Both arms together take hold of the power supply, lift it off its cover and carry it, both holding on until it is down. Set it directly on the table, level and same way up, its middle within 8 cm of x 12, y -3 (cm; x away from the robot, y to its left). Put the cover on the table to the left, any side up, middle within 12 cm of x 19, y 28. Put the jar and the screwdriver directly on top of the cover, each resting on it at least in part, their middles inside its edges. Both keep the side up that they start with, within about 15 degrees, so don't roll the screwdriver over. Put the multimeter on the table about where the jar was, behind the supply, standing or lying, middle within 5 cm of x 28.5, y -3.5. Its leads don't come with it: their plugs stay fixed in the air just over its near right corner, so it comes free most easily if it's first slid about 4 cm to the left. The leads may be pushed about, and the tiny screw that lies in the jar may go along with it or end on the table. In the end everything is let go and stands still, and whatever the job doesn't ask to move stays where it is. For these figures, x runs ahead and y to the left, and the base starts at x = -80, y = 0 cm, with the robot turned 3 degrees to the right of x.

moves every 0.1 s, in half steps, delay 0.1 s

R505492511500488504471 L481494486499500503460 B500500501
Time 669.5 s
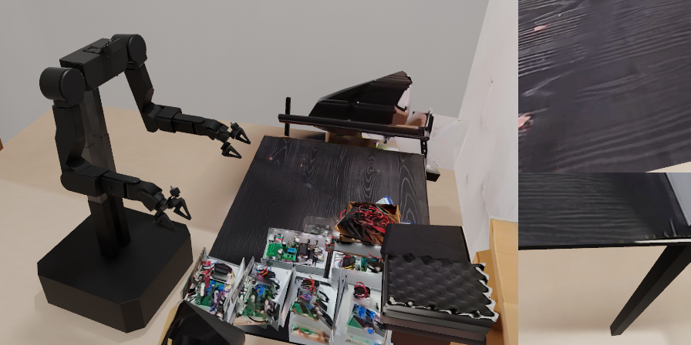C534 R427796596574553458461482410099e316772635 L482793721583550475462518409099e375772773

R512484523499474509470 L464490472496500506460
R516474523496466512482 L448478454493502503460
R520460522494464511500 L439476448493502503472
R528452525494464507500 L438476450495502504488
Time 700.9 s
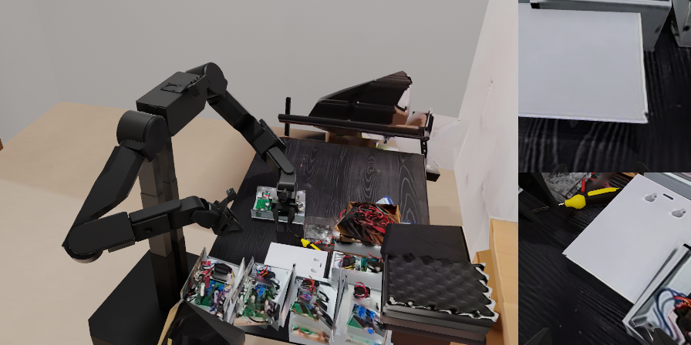C534 R481756549572562530538500408049e379724496 L515795584485548413401501517034e502750696

L468540476516512496500
L471540471512510497500
L478534468506506500500
L488530470
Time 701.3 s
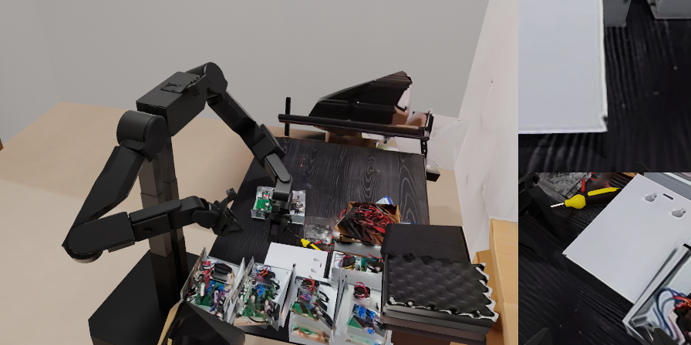C534 R481756549572562530538500408049e379724496 L508803579479556420403500525034e503752689

L497524473
L500522474
L500518474
L501518476
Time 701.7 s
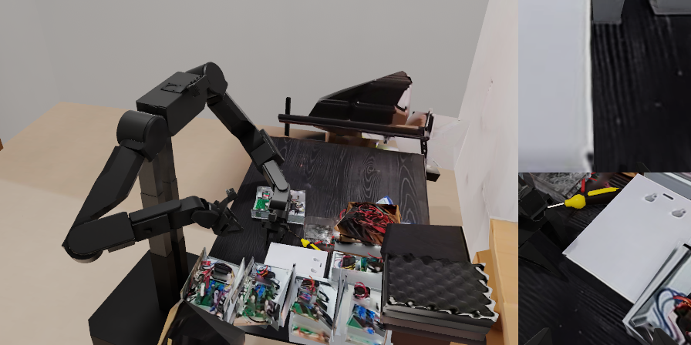C534 R481756549572562530538500408049e379724496 L506809574479557420403500526034e502755683

L505510485
L507502495
L509496501
L509496501
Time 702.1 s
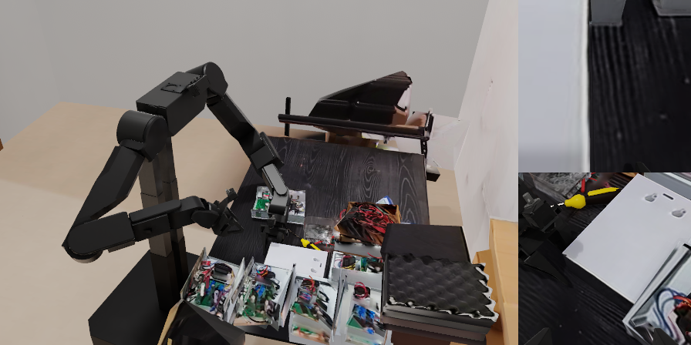C534 R481756549572562530538500408049e379724496 L505811571478557420403500526034e502755679

L509496501
L509496501
L507496501502500499466
L505498502502500499466
L503498501500500500479
L500498500
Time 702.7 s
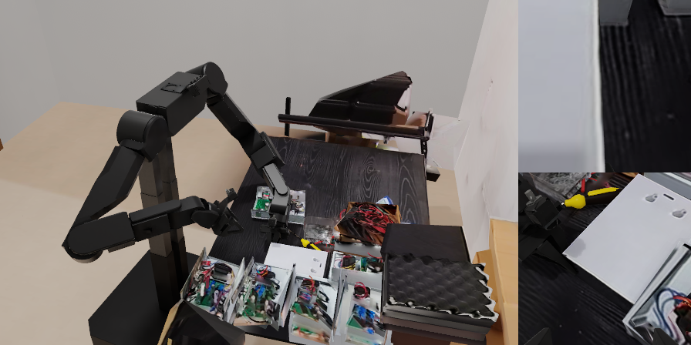C534 R481756549572562530538500408049e379724496 L506811571479557421403501526002e502755679

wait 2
L499472503
L499444503
L489422515
L482408520492500497498
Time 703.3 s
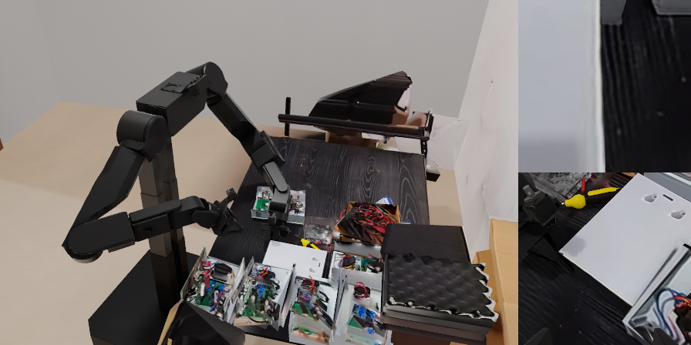C534 R481756549572562530538500408049e379724496 L505808573478561424404498526002e502754681

L474404522488500498499
L463414520489502500499
L473440509490502498499e480506530
L487460499490500498499e484508513
